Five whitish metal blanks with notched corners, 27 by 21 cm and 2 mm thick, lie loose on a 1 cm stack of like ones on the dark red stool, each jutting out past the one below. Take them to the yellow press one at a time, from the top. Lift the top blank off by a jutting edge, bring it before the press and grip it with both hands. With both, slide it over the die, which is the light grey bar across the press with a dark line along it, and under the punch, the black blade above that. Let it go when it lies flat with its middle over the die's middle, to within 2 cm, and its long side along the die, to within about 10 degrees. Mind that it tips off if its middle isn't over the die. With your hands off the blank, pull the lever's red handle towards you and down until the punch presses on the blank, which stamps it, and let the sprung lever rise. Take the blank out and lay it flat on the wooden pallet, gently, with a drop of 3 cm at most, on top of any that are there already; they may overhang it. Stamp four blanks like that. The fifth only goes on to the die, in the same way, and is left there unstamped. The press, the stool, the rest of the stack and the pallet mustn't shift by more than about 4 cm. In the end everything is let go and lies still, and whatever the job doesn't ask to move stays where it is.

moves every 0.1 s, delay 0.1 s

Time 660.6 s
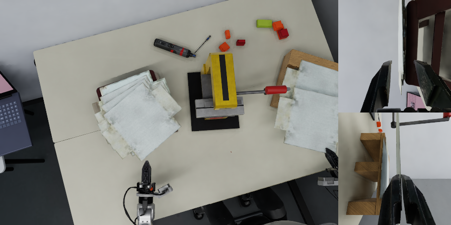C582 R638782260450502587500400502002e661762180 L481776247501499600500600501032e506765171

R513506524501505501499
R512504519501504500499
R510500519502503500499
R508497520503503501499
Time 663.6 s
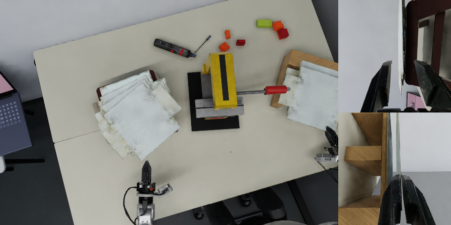C582 R643787277458501591502400502002e658769196 L481776247501499600500600501032e506765171

R502514504
R502516504
R502512506 L500500509
R502508507 L500499519
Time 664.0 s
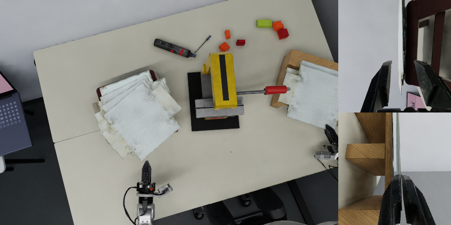C582 R644790279458500591501400501002e657770200 L481775248501498600499600502032e506765172

R502506508 L500502525500500500494
R503507508 L501508524498500499494
R502508505 L502510517497500499493
R502508503497500498499 L502509512
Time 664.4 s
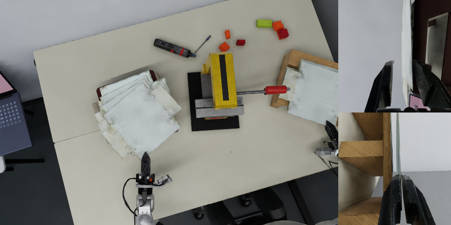C582 R645789282457498590503400499002e656771204 L480774256500497600499600503025e506765179

R501508500497499498524 L503507506498501500475
R501509500497500498524 L503505504499501500477
R500511498496500497516 L504504502500501500490
R499518497493500496500 L504500502
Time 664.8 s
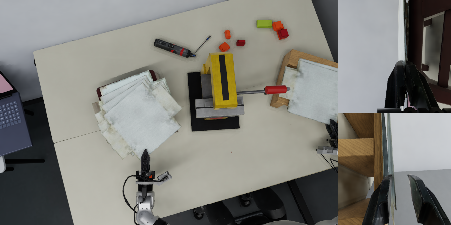C582 R645786283457493590505400495023e655770205 L480776257499499600499600501002e506765181

R499519497493500496500 L504500502
R499519497493499497500 L504499503
R499518497493500497500 L503499502
R505516484494500498508 L503495502
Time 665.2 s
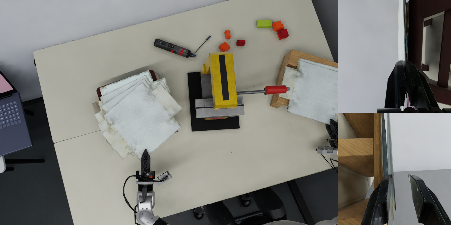C582 R645786283457493590505400495023e656770203 L480776257499499600499600501002e506765181

R512515471494500497508 L503491502
R501508465495497498508 L507485495500502499499
R484488469502494501500 L509480487501503499499
R477481478504494502500 L509477486502504500499
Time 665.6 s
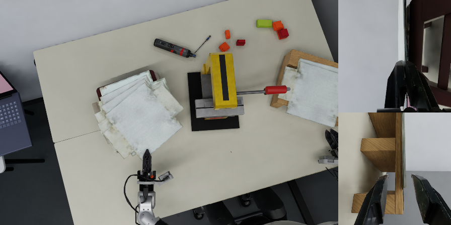C582 R645791270454503589500400504033e659768195 L483775255502502600500600498002e506765176

R472483481503493501500 L512479481503505501499
R469484482503493501500 L516482473504506501499
R465485480502492501500 L520481468505507501499
R464485479502492502500 L521480469505507501499
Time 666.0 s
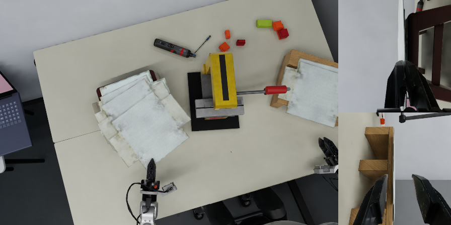C582 R636788264447502585500400502033e660766188 L487774246507503600500600497002e506765166

R464486478501492501500 L522479469505508501499
R464487478501492501500 L522479469505508501499
R464487477501492500500 L523479470506509501499
R464488477501492501500 L523479470506508501499
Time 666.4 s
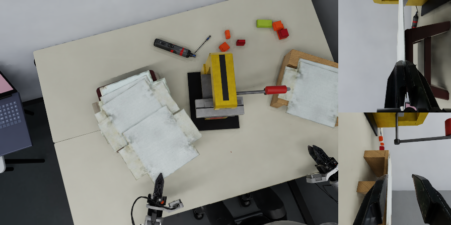C582 R623783257439501579501400501033e661765183 L495773234516504599500600496002e509762154

R464488476501492501500 L522480470506508501499
R464489476501491500500 L525481475507507500499
R463490475500491500500 L528483479507507500499
R464491474500491500500 L531486482506507500499
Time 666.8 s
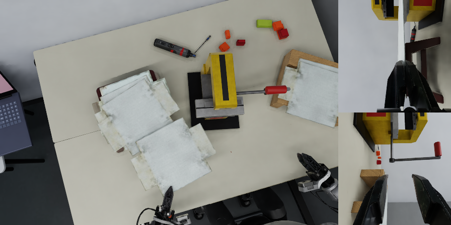C582 R611779250431499572501400500033e660765179 L504771224526502597500600498002e512760146

R464491474499492501500 L534489490505506501499
R463491474499492501500 L536492497504505501499
R463491473499491501500 L537495502503504500499
R463491473499491501500 L537498507503503500499
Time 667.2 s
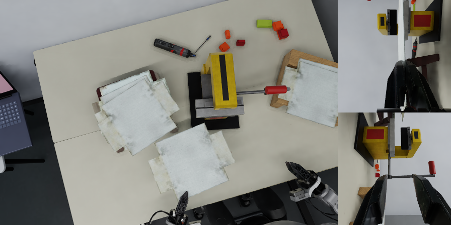C582 R599776243424500565500400500033e659766177 L518770222534500594499600500002e517762141

R463490473499491501500 L537501511502502499499
R463489473499491501500 L537503513502502499499
R475493480499494501500 L537503514501502499499
R487497488499497501500 L538504514501502499499
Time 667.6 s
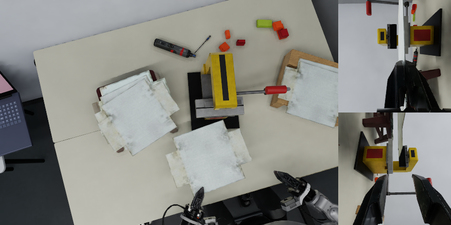C582 R588773235419500558501400501033e657769176 L531771226538499593499600501002e520767141

R495499494 L536504513501502499499
R497499496e495505494 L525502508
R498498496e494506493 L521502506501501498499
R498498496 L519501506
